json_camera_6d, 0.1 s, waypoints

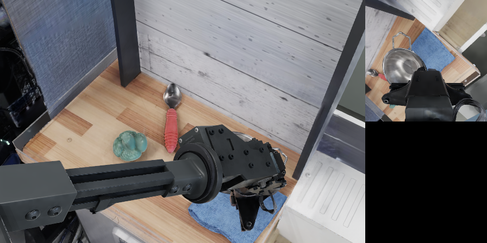R 70 89 577, 0 31 95, 8 95 -31, 6. Camera 614, 0 -59 -81
{"arm": {"position": [0.070, 0.089, 0.577], "rotation": [0.997, -0.079, 0.025, 0.083, 0.946, -0.313], "gripper": 0.006}}

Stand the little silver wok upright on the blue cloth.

{"arm": {"position": [0.078, 0.128, 0.602], "rotation": [0.999, -0.036, 0.037, 0.046, 0.945, -0.325], "gripper": 0.000}}
